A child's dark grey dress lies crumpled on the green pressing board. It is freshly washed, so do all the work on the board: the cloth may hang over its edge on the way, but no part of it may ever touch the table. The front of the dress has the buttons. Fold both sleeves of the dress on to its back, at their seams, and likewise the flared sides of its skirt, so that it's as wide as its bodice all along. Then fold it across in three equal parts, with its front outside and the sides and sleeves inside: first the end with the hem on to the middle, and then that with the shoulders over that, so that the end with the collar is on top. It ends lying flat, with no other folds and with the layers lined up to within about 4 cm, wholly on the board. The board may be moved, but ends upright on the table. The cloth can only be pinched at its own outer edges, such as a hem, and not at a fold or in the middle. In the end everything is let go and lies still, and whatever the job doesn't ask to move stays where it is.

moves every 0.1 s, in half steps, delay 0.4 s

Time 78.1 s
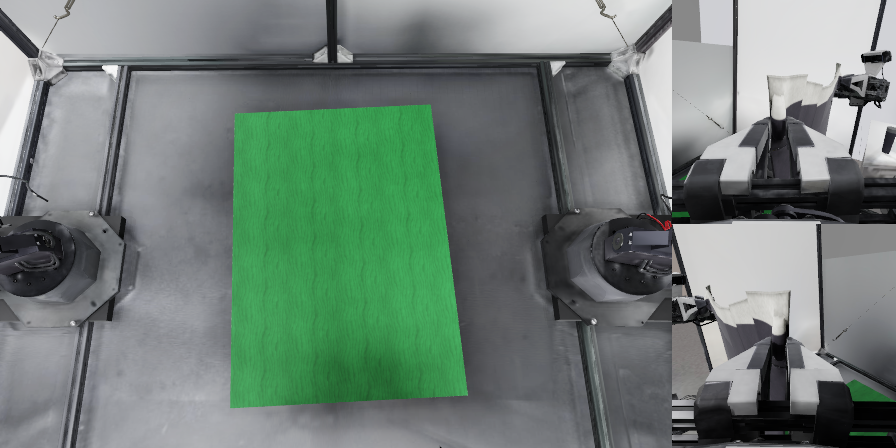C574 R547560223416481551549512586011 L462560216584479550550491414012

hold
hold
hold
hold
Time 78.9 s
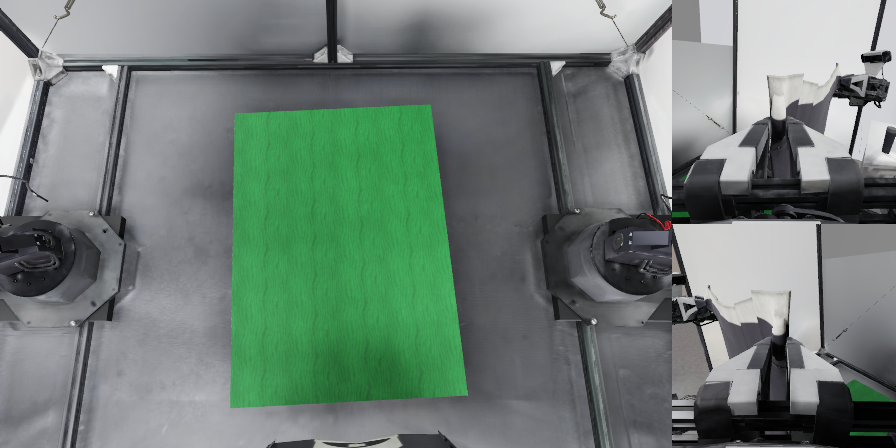C574 R547560223416481551549512586011 L462560216584479550550491414012

hold
hold
hold
hold
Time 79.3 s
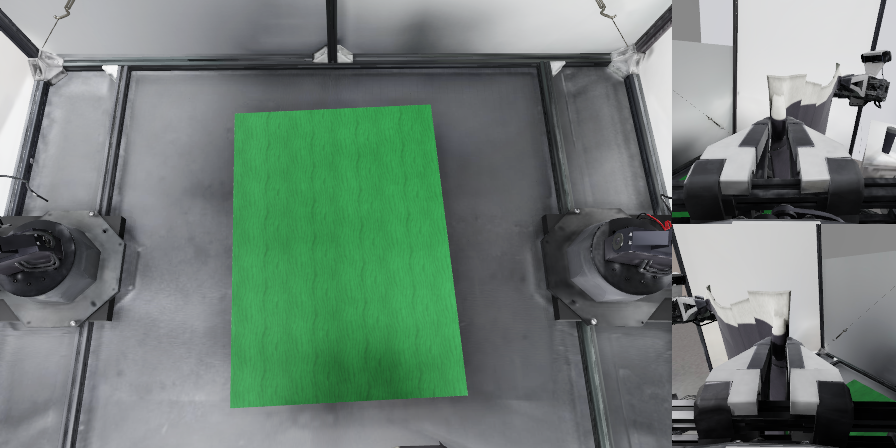C574 R547560223416481551549512586011 L462560216584479550550491414012

hold
hold
hold
hold
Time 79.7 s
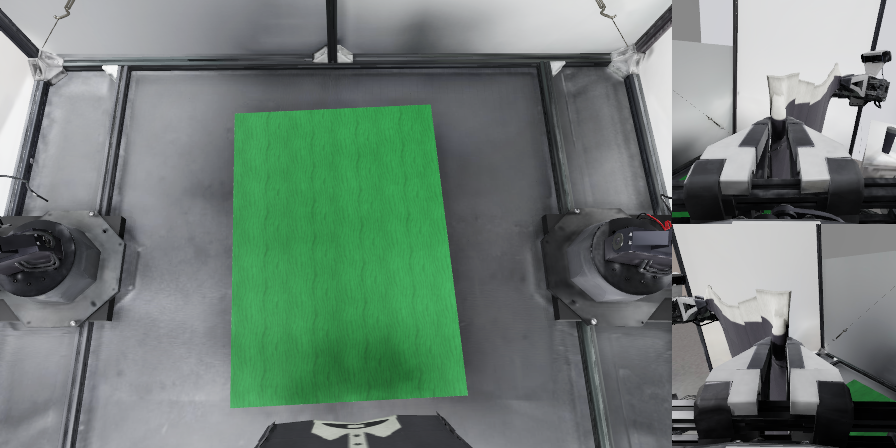C574 R547560223416481551549512586011 L462560216584479550550491414012

hold
hold
hold
hold
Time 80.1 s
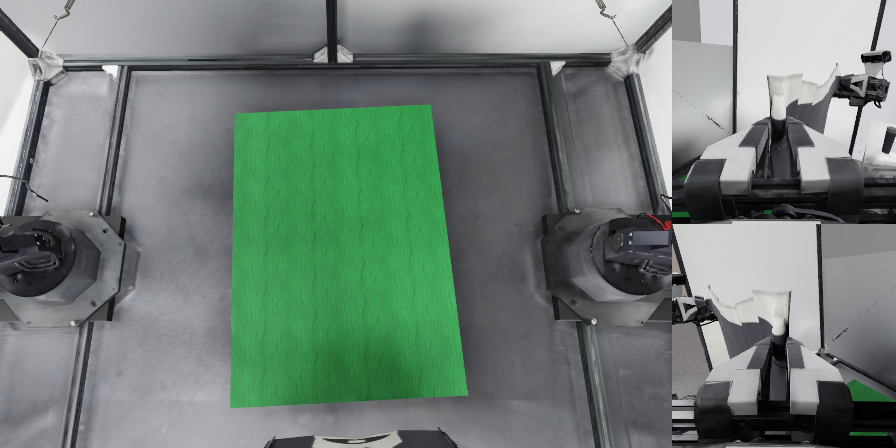C574 R547560223416481551549512586011 L462560216584479550550491414012

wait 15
R498530505 L500528506499494498490
R499560513 L501558515497488499490
R499556515 L501554515500488500490
R498538546500506500490 L501536542498484501490
R496526572497512499490 L501524572496480500490
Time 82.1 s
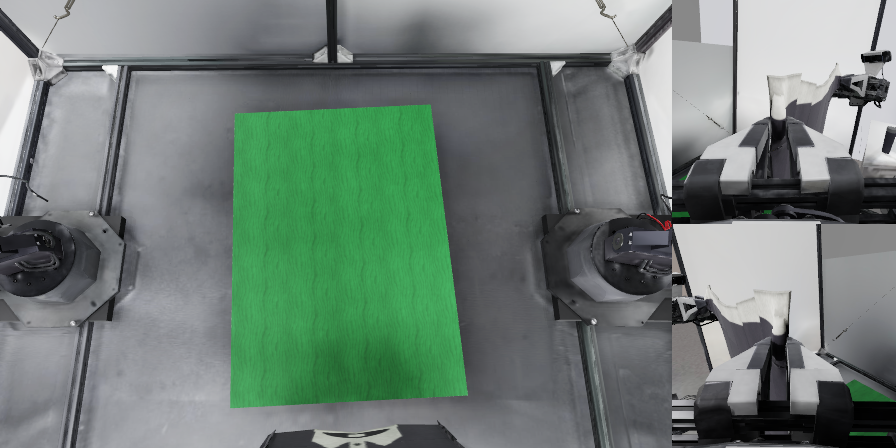C574 R547560222416481550549513586011 L462560216584479551550491414012

R494522581497516499490 L502516587493476498490
R492516588497514499490 L500508594495482498490
R494514588497512499490 L499506596496486500490
R495514589497510499490 L498504599497490499490
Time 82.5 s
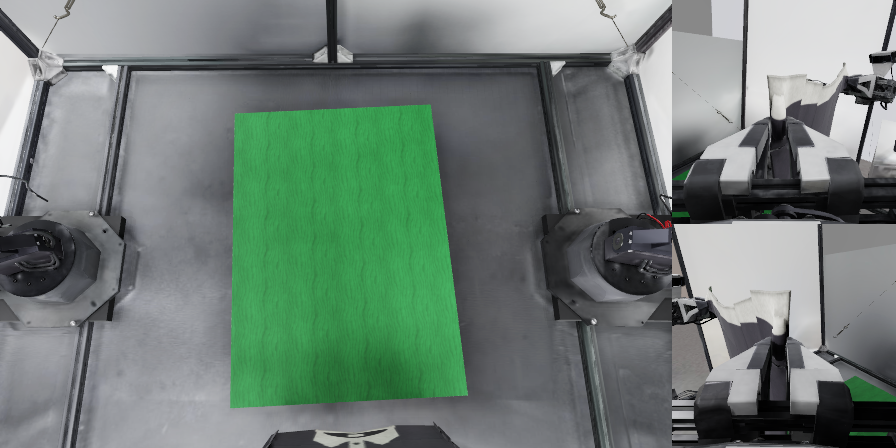C574 R547568225416480550549512586011 L462569218580479556555491417012

R495530585500508500490 L497520591497492499490
R495546579 L497538584
R495544557 L499538562
R497560537 L501552542501496502490
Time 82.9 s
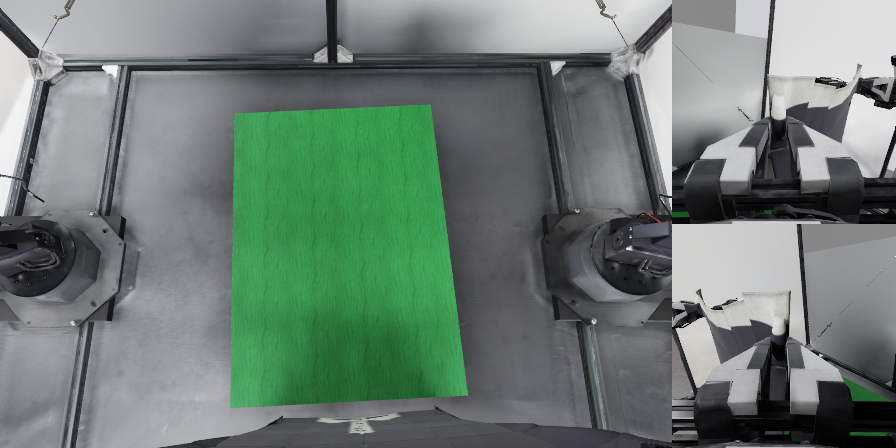C574 R546570239419482556555514583011 L462571232575480563562488423012

R496576525 L502570529501492502490
R497568516 L501562521501492502490
R496548540503504497490 L500542547500488500490
R495530568501508497490 L500526570500486500490
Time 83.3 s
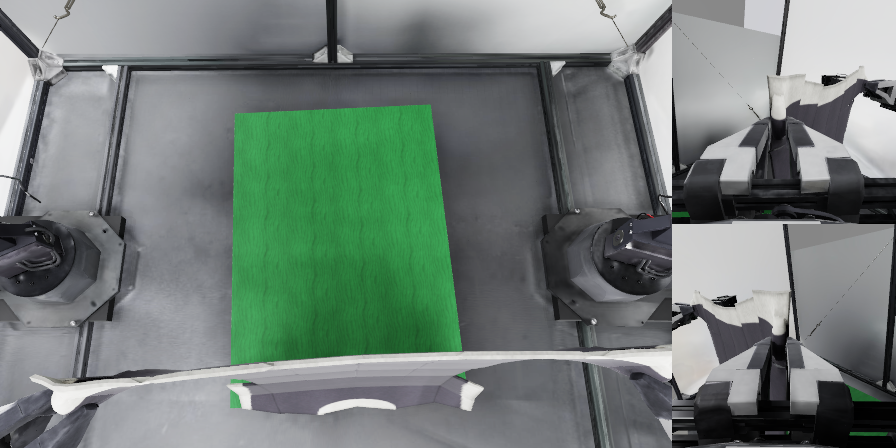C574 R546575251421482558556515581011 L461576244573481565564487424012

R494524588499510498490 L500518592498482501490
R495518562499508498490 L498510571497486499490
R494524560499512498490 L497518567496488500490
R494532564497516499490 L498526571496488500490
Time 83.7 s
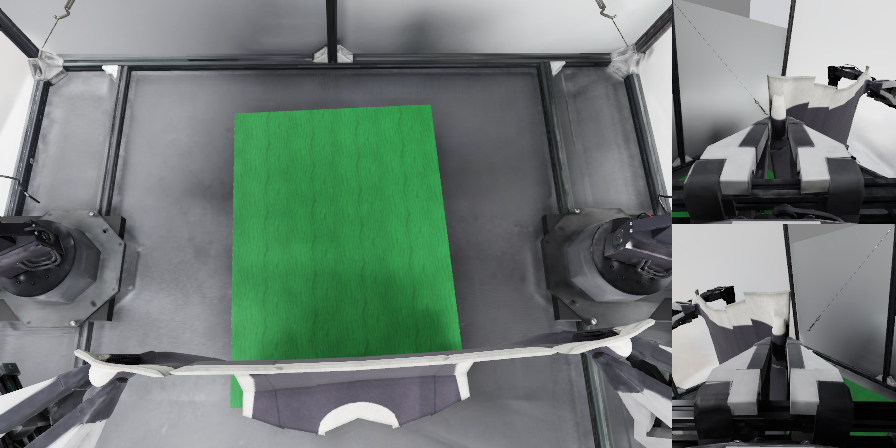C574 R546584256421482558556515581011 L461585248571481568567487427012

R493538579495522498490 L497530584496484500490
R495528555499516498490 L499522562498488501490
R494536553497518497490 L499532560496486501490
R493546556495522498490 L499542562494482502490
